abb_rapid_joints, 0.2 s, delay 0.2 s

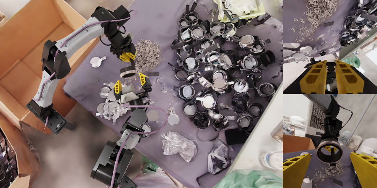R joints 15 93 28 71 -41 -18, 349 -14 215, 56 83 8, 75 -54 37, 94. L joints -5 129 122 -80 47 -48, 433 57 174, -4 -73 -68, 67 -52 53, 17. Camera 134 -259 1240, 19 16 -97, 66 -76 0
T_ROB_R: MoveAbsJ [15.2,93.1,28.1,71.4,-40.8,-17.8], vmax, fine, tool0;
T_ROB_R: g_MoveTo 94.4;
T_ROB_L: MoveAbsJ [-5.0,129.4,121.9,-79.8,47.2,-47.7], vmax, fine, tool0;
T_ROB_L: g_MoveTo 16.6;

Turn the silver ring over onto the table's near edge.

T_ROB_R: MoveAbsJ [17.4,95.4,30.5,70.1,-38.0,-17.5], vmax, fine, tool0;
T_ROB_R: g_MoveTo 86.3;
T_ROB_L: g_MoveTo 0.0;
